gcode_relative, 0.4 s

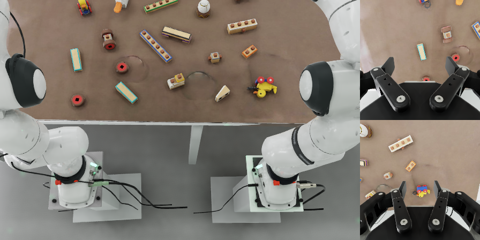R 525 -382 352, 0 1 -100, -16 -99 -1, 57. L 530 442 366, 6 -1 -100, 0 -100 1, 88. Camera -275 -21 1153, 36 0 -93, 1 -100 0

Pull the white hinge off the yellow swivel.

T1 G91 G1 X-18.2 Y37.9 Z-25.7 A0.9 B1.4 C-6.5 S58.2
T2 G91 G1 X-29.0 Y-28.2 Z-13.4 A-1.6 B-3.1 C-8.0 S87.6
